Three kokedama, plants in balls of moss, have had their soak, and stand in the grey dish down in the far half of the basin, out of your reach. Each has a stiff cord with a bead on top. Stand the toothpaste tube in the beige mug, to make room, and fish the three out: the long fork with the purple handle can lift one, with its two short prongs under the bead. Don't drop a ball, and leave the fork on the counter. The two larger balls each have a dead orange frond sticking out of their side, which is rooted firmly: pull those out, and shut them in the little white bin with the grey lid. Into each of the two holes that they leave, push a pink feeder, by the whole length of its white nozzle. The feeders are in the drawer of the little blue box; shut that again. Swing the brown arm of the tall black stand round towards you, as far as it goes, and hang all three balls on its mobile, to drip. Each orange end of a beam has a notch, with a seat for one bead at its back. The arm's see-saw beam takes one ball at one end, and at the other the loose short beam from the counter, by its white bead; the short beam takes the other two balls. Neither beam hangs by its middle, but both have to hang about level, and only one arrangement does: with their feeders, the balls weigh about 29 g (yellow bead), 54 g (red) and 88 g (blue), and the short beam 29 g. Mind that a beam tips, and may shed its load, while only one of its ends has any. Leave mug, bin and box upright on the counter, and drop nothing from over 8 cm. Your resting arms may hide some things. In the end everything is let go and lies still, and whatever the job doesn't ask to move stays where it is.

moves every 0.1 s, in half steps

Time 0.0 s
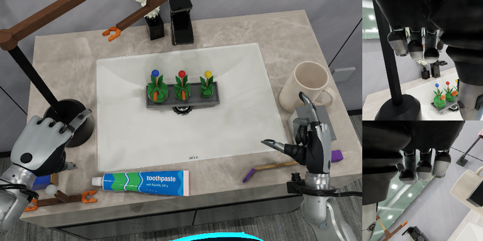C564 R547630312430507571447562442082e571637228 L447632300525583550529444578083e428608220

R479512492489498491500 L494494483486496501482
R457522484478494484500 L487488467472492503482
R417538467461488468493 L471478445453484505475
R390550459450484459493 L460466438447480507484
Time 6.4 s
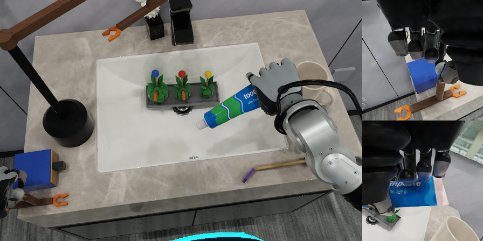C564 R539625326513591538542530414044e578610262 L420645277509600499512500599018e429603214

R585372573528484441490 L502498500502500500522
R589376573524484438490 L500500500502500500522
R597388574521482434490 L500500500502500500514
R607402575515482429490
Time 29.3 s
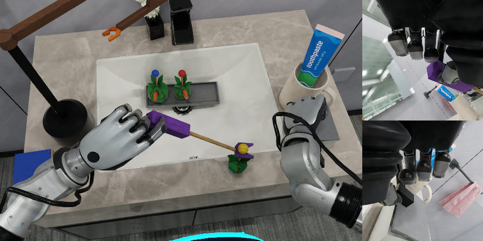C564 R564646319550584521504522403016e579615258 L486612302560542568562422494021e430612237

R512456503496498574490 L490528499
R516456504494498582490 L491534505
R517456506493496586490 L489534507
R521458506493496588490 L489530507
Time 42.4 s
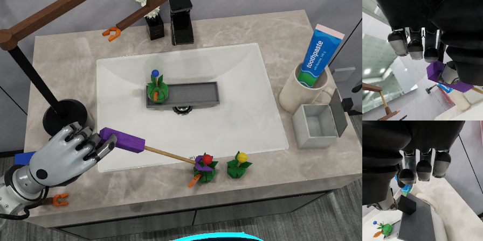C564 R583628321430571511486501401031e583608256 L464619298560542568560420495021e428607231

R460464478500492500500 L433502509500498504490
R433464469504486498500 L436504516
R395468461508478497500 L459500542500490504490
R369462462512472497500 L477500564499484506490
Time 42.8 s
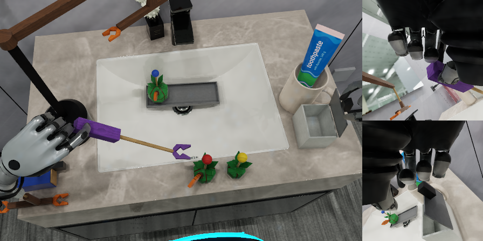C564 R572625315432573504495501400032e587608246 L455617303557541572561421496021e428608234

R359478465511470495500 L487502583501470506490
R360492470509472491500 L486506593503460508490
R364514472507474489500 L482516575505450507490
R368536470504474484500 L480514554508446505490
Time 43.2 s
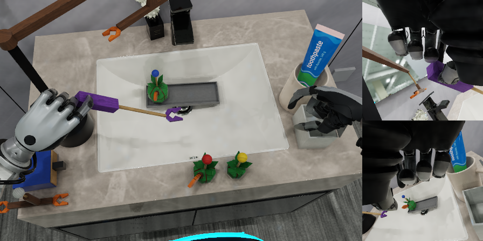C564 R547624309435576495514505401032e588608245 L452621315536543583564424512021e430613238

R374546471504474482500e489504533 L479538532504436502490
R379554467502476480500e483508547 L479554526504430498490
R388558458498478480500 L480570536502430498490
R392558453496480479500 L481570550502436502490
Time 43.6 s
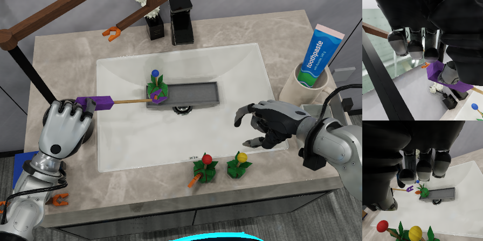C564 R525631303445582486531505405032e585609252 L448634319502545589552423537021e433623234

R418546457498486484500 L489564553497454506490
R439536464497490486500 L491556547495468508490
R472522483499498492500 L495530528497484508490
R488510495 L503514512499494506490
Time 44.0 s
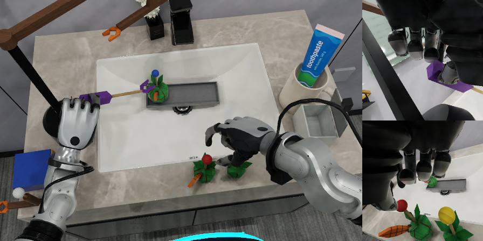C564 R515637297452586481538500407032e580612259 L446643325485548587544425549021e439630240

R500504504 L506498503501500506490
R500498504 L512494503
R499498506 L514494503502504504490
R499496506 L514492503504504504490
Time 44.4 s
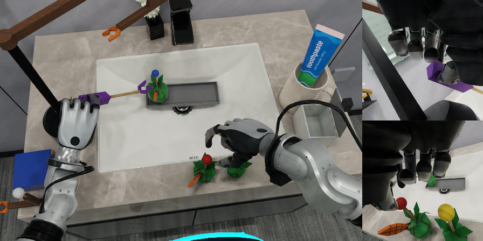C564 R515637296453586480538500407032e580612259 L446643325483548586544426550021e439630240

R499496506 L512492503
R500498504 L508494501
L504496500
hold
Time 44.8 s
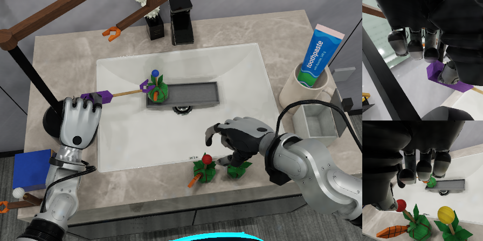C564 R515637297452586482537501407032e580612259 L447642325484547587546425548021e440631240

hold
hold
R494516497 L509500509
R486530495 L518500520
R483536492 L523502527
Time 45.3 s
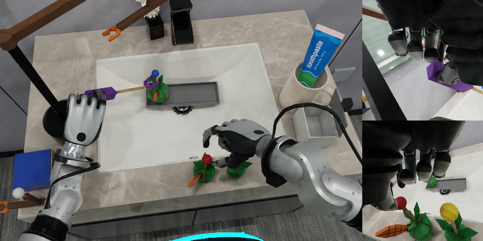C564 R513639297452586482537501407032e579614259 L449641328485545588546425547021e441631242

R485532492 L521506526
R492524495 L521508526
R496516496 L521506526
R498510498 L512494517
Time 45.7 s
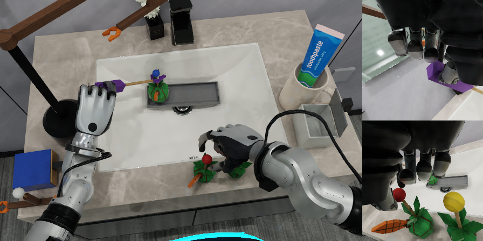C564 R512643296452586482537501407032e578616259 L454641332484546588546425547021e444632246

R498504498 L501480506
R498504498 L496468498
L500460498
R498502498500500500473 L500458500
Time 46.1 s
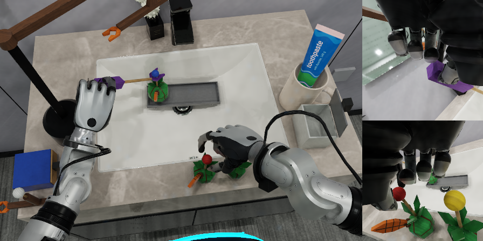C564 R511643296452586482537501407026e578616259 L453637332483547587547427549021e442630246

R498500498500500500473 L500454500
R498500500500482500488 L500464502
R496498500500462500491 L498478502
R496498500500442500491 L498488502
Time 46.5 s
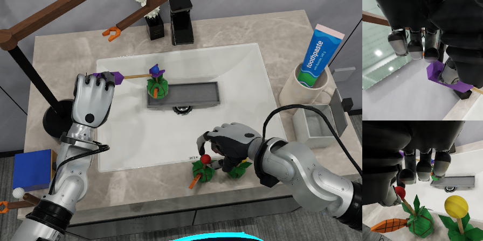C564 R511643296455586476549502413019e578615260 L454633332483547587547427549021e441628246

R496498500498432500491 L496490502
R496498500498428500490 L496490502
R496498496498426500490 L496490502
R496498496498426502490 L498492502
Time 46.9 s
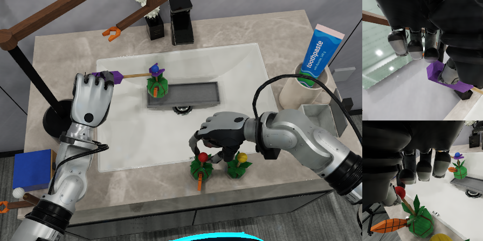C564 R509643297470587461580501440019e572614266 L454633332484547587547426549021e441628246

R498498496498424502490 L498494502
R502500498496434502490
R504500498498444502490
R508500499498468502490
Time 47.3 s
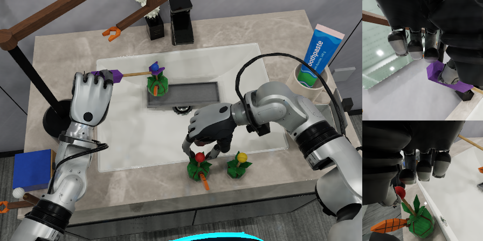C564 R508643297486586452597501474018e560613275 L453632333484546587546426548021e441628247

R508500499498486500490
R508500497498498500520
R504498496500498498520
R502498498500498500513
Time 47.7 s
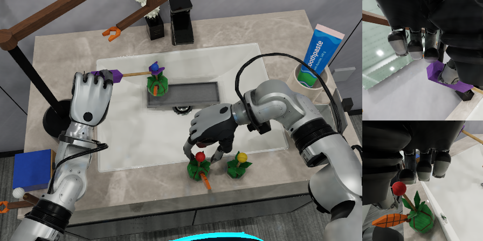C564 R509644296489586451598500478030e558613276 L453632333484546587546426548021e441628247

R498492502
R498492502
R496492500
R498494500
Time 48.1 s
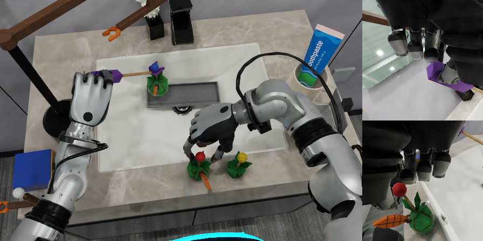C564 R509643296488586450598501478031e558613276 L453632333484546587546426548021e441628247

hold
hold
hold
hold
R494474503 L500486498
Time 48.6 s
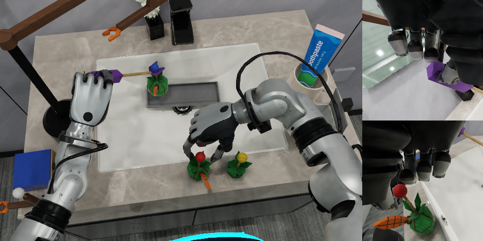C564 R509643297488586451598501478031e558612276 L453632333484546587546426548021e441628246

R487448505 L500472498
R493440511498512500500 L500456496500502500490
R503446512494520501500 L505448494
R521442526491544505500 L500444480500506498490
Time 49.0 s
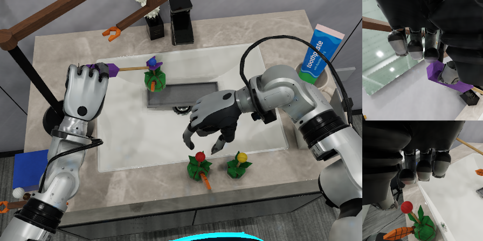C564 R509633299485586451596501471031e562608276 L453625332484546587547426548021e438625245

R532430537491560511500 L499440468500506498490
R545418547488578515500 L494448443500510496490
R545412551488584517500 L493462429500512496490
R549408555488590517500 L489468406503516494490
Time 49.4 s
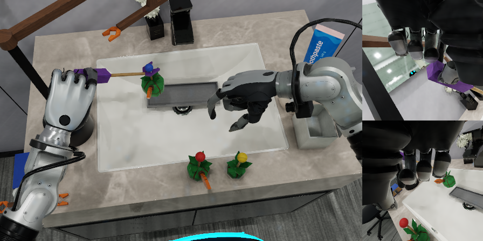C564 R518620307459582460573503432031e574601269 L450618322488547587550427546021e432618236

R549410555488590517500 L491462395505520494490
R553414556486590517500 L488456380507522493490
R554416558486588515500 L488444378511522491490
R547430549491572511500 L488430380515522489490
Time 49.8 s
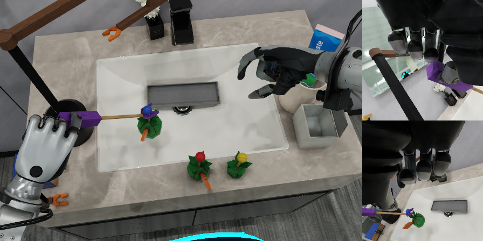C564 R526605316438576481531501405031e580593263 L447619300500553585551427545021e429605216

R540448540493558509500 L484410384523522492490
R528476525495536506500 L483416390522522500490
R518488518500520502500 L487450388510524505490
R513496511502510500500 L488480404502520502490
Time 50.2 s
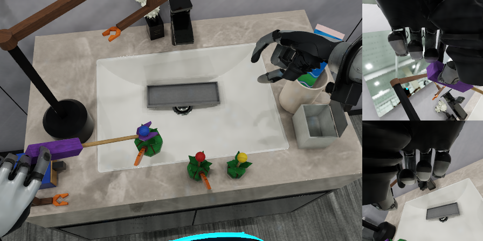C564 R530601319433574490513498401031e580591262 L444606281512542590554421530021e436607198

R511494509504506500500 L484496420498514500490
R509494509 L488512444496508500490
R509494509 L488524459494504499490
R507498507 L488536477494500497490
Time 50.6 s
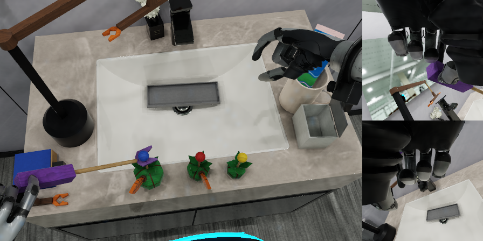C564 R530600319433573492512500401031e580590262 L443606273518540590556421524021e440608192

R507500507 L489544487494498497490
R504502504 L491552493492498497490
R502500502 L490552495492496497490
L490548495492496497490
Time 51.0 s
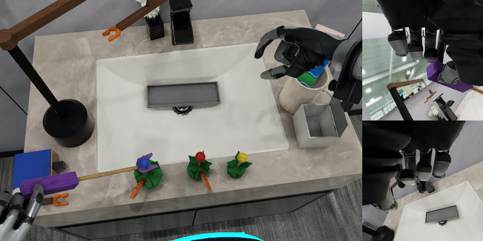C564 R531600320433574493510500401031e580591262 L443612272519540590557421523021e440610192

L490542495492496497490
L492536495492496497490
L492530495492496497490
L492524495492496497490
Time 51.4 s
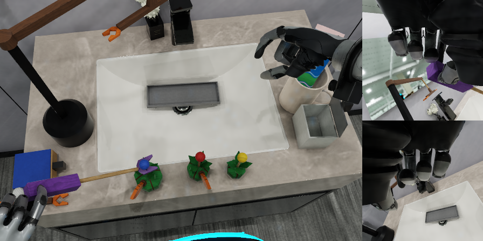C564 R531600320433574493510500401031e580591262 L443615272519539590557421523021e441612193

L492522495490496497490
L492518495490496497490
L492518495490496497490
L492518495492496497490
L494516495492496497490
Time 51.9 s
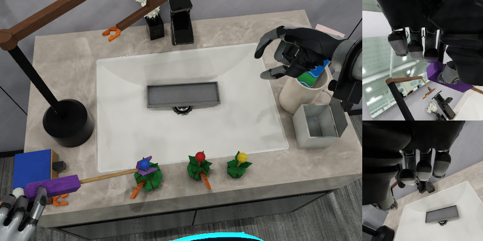C564 R531600320433574493511500401031e580591262 L442616272519541589556421524021e441612193

L496514496494496497490
L496508496
L498504498
hold
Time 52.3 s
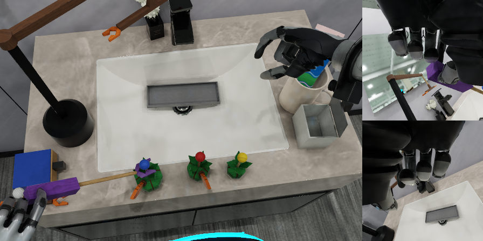C564 R531600320433574493511500401031e580591262 L441617271518542589555421526021e441612192

hold
hold
R477504494500496498500
R453508487500494498500 L498500498
R414514475500488496500 L475500487
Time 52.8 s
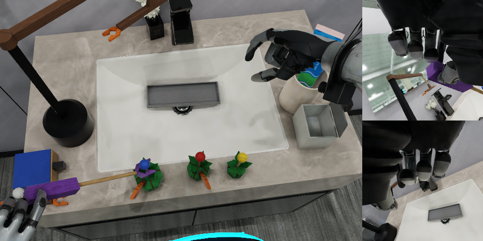C564 R525601318433574491514500401031e578591265 L441617271518542589555421527021e441611192

R389520466501486494500 L450500475
R377522461501486492500 L437492469
R383526464501488492500 L439482470500500500490
R412522475501492492500 L458454480501506494490
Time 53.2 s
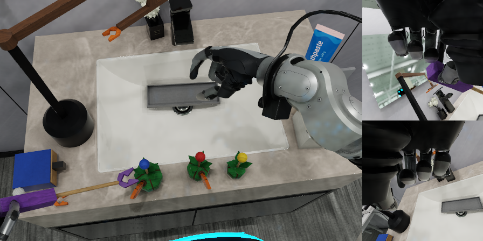C564 R503603311436575483525500403031e569592273 L432616266519543588555421527021e439608193

R435518483503494494500 L473432491501510490490
R468508497 L496418504506514484490
R488504501 L509418511508514483490
R500500504 L532436525508514485490
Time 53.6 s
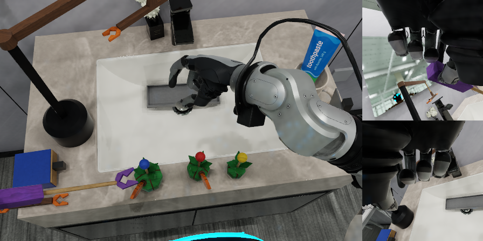C564 R497605309438576482527499404031e564592276 L432606267530542586551417523021e436602196

L548454537507514487490
L580478559507512489490
L603496577507510491490
L617506594506508497490
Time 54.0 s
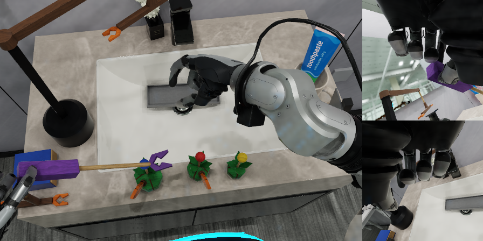C564 R497605310438577483526500403031e564592276 L447603278539538584550415516021e433602202

L616508602
L604502605502498504490
L592498604500494504490
L563494587499490506490
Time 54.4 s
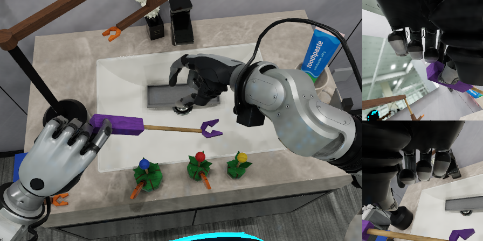C564 R497605310438577484526500403031e564592276 L469602296542538582555417511021e429596220

L537494570500488504490
L504492541502488498490
L494488521504492496490
L485486509506492497490
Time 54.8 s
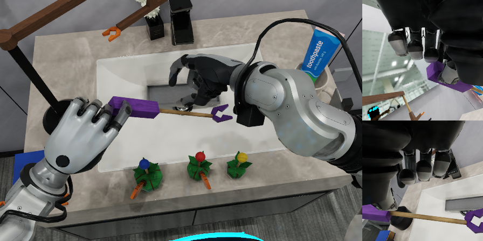C564 R497605310438577484526500403031e564592276 L472603302539540583554417515021e431586231

L493488505506496501490
L496490504
L496490504
L496490504
